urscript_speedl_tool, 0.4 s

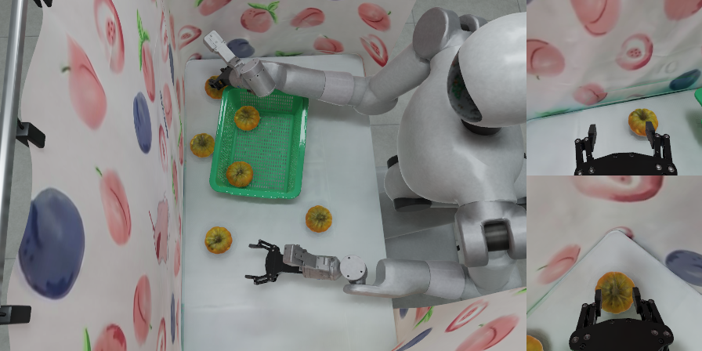R -136 1180 687, -49 74 46, 68 0 73, 44. L -26 1127 122, -95 29 10, 11 2 99, 71. Camera 1294, 0 95 30, 100 0 0

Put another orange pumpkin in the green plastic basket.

speedl(in_tool([-0.029, -0.002, 0.094, 0.00, 0.01, 0.00]), a=5) # right
rq_move(162) # right
speedl(in_tool([0.000, 0.000, 0.000, 0.00, 0.00, 0.00]), a=5) # left
rq_move(0) # left
